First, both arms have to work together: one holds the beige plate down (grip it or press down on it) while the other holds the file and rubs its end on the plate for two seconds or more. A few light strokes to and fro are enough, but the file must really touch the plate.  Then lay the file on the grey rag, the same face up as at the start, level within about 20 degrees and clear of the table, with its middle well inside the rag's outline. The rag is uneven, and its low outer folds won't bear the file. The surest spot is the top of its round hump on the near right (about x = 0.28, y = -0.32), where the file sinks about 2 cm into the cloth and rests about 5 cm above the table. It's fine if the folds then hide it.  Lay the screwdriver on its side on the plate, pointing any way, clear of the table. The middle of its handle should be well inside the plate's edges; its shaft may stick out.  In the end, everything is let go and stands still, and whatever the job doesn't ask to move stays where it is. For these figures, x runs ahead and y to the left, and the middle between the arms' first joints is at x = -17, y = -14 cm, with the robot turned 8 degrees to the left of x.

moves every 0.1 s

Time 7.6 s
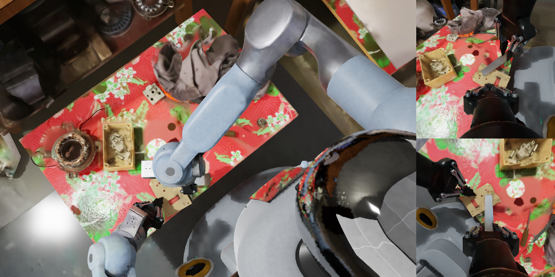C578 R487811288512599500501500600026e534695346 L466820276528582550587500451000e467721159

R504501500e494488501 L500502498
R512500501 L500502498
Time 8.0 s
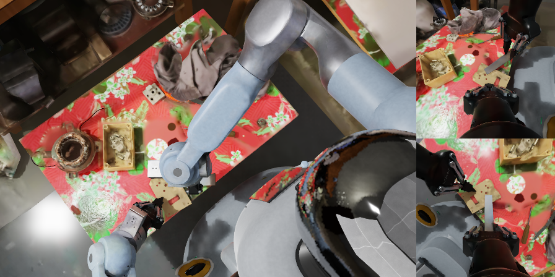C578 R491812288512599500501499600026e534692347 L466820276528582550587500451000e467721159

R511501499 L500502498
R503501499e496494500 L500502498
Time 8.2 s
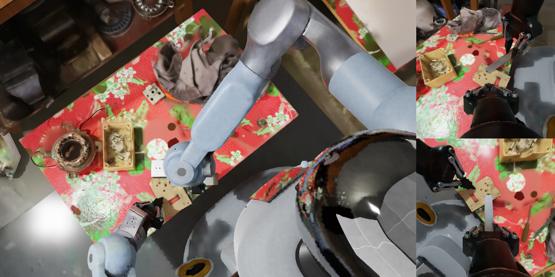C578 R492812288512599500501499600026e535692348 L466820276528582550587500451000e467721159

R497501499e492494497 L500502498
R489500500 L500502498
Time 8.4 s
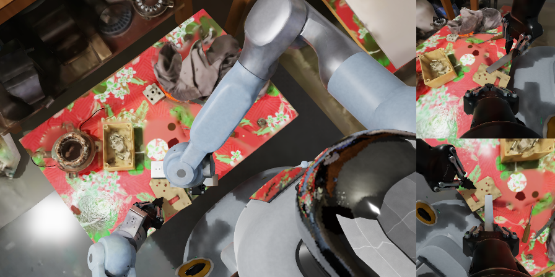C578 R492812287512599500501500600026e533691347 L466820276528582550587500451000e467721159

R484501501 L500502498
R485501501 L500502498
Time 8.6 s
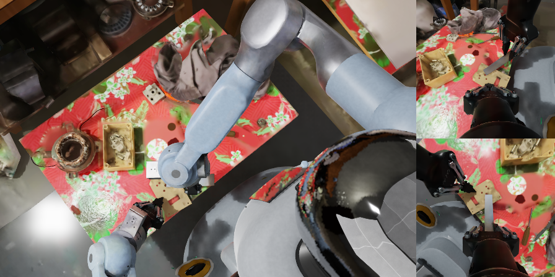C578 R489813288512599501501499600026e532691346 L466820276528582550587500451000e467721159

R488501501 L500502498
R498501500 L500502498
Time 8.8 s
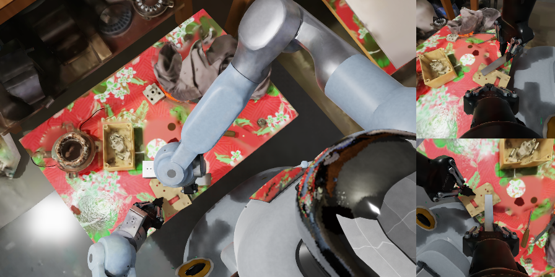C578 R487813288512599501501499600026e531691345 L466820276528582550587500451000e467721159

R505501499 L500502498
R513501498 L500502498
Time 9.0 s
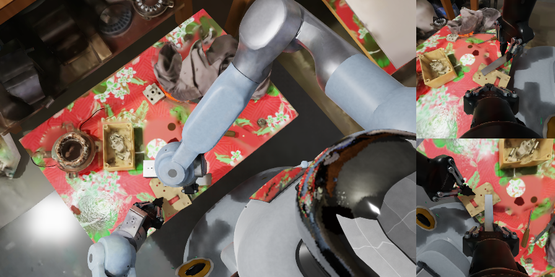C578 R488813288512599501501499600026e532691346 L466820276528582550587500451000e467721159

R517501498e505497505 L500502498
R516502498e504497504 L500502498
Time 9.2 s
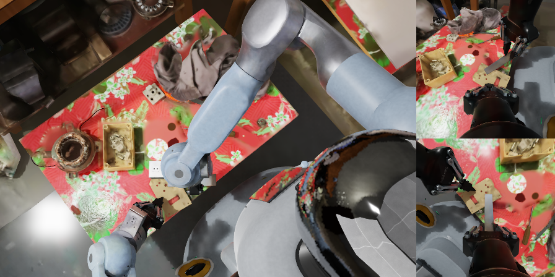C578 R491813288512599500501499600026e533691347 L466820276528582550587500451000e467721159

R512501499 L500502498
R503501500 L500502498
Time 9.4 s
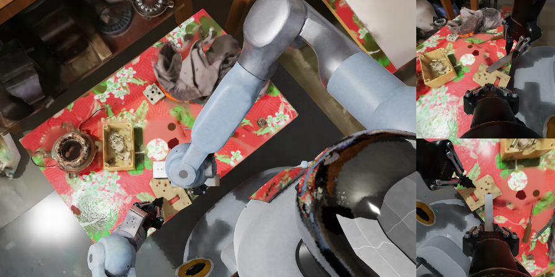C578 R493814288512599500501500600026e533691347 L466820276528582550587500451000e467721159

R496501500 L500502498
R488501500 L500502498
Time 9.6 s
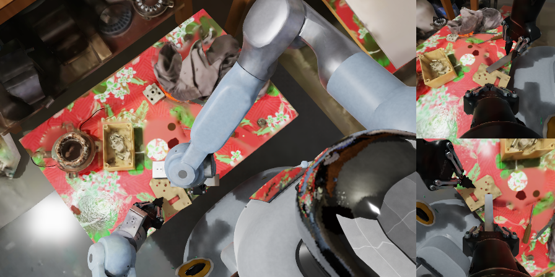C578 R492814288512599501501499600026e532691347 L466820276528582550587500451000e467721159

R484501500 L500502498
R485501500 L500502498
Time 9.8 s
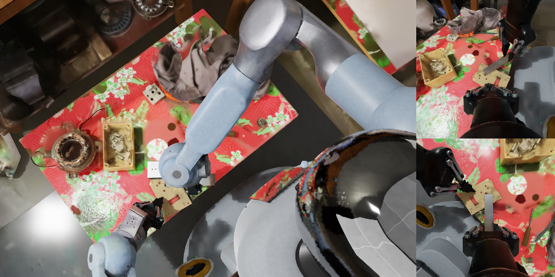C578 R489814288512599501501499600026e531691345 L466820276528582550587500451000e467721159

R489501500 L500502498
R498501499 L500502498
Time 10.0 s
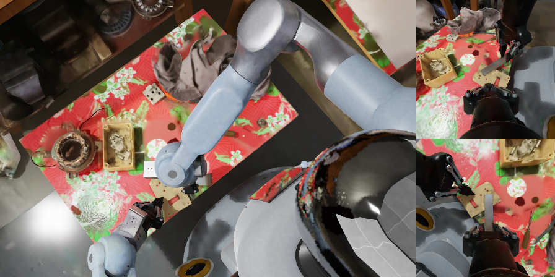C578 R487814288512599501501499600026e530691345 L466820276528582550587500451000e467721159

R506502498 L500502498
R513502498 L500502498
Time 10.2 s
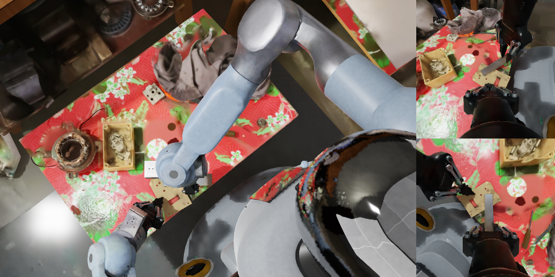C578 R488815288512599501501499600026e531691345 L466820276528582550587500451000e467721159

R518502498 L500502498
R517501498 L500502498
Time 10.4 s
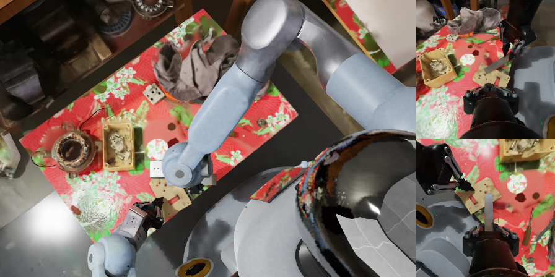C578 R492815288512599501501499600026e532691346 L466820276528582550587500451000e467721159

R513501497 L500502498
R503501498 L500502498
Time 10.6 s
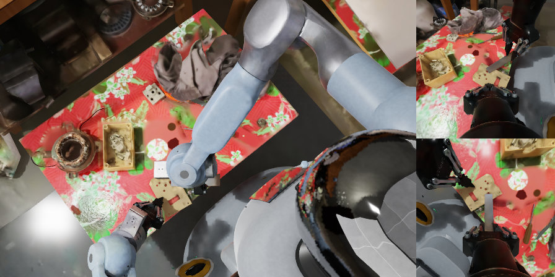C578 R493815288512599501501499600026e533692347 L466820276528582550587500451000e467721159

R497502499 L500502498
R490502499 L500502498
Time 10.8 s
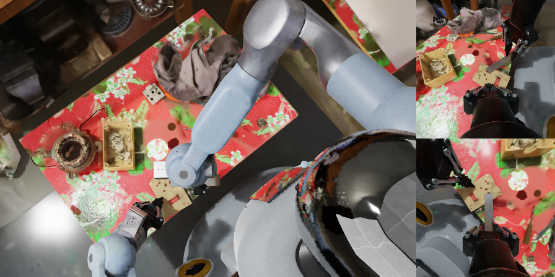C578 R493816288512599501501499600026e533692346 L466820276528582550587500451000e467721159

R485502499 L500502498
R488501499 L500502498
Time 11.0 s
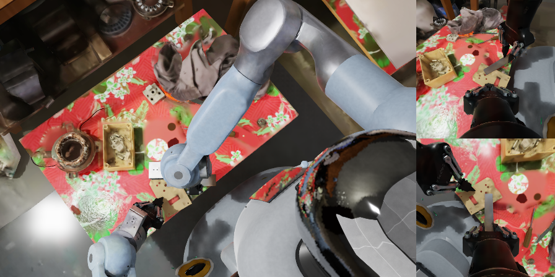C578 R490816288512599501501499600026e531692345 L466820276528582550587500451000e467721159

R492501500 L500502498
R493501499 L500502498
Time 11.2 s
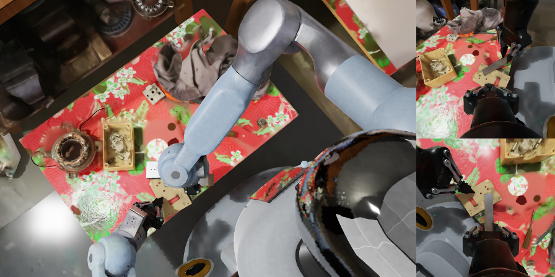C578 R488816288512599501501499600026e531692345 L466820276528582550587500451000e467721159

R495492499 L500496498
R498484499 L500490498
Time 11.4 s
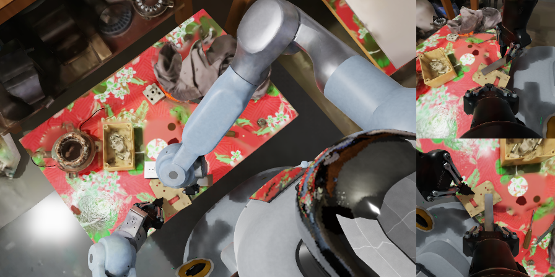C578 R488816288513599501501499600026e530692344 L466820276528582550587500451000e467721159

R498487499 L501491500
R498495499 L500494502
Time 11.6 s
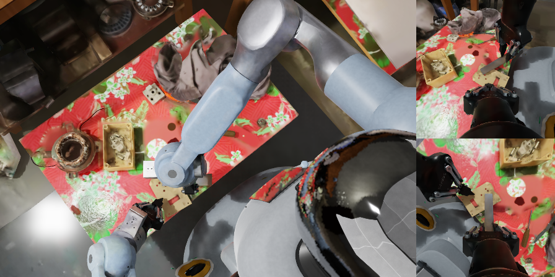C578 R487813288512599501501499600026e530690345 L466819275528582549587500451000e467720158

R500498499 L500497501
L500498501
L500498501
L500498501
L500497501
L500497501
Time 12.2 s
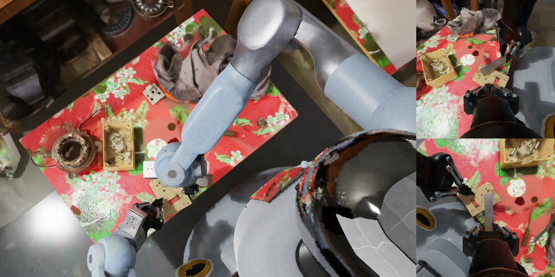C578 R488812288512599500501499600026e530690345 L466818275528582550587500451000e467720158

L500498501
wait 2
R506495512500501501490 L495489495500499500514
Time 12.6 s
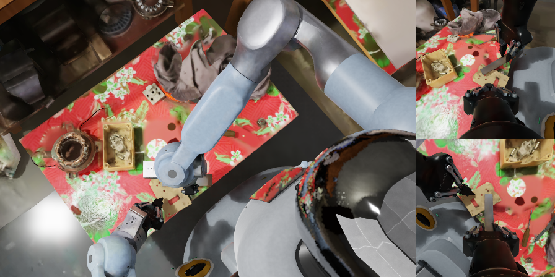C578 R488812288512599500501500600026e531689346 L466817275528582550587500451001e467719157

R512490523500501502490 L489480488501498500506
R514488530500501503490 L481480483502496499519
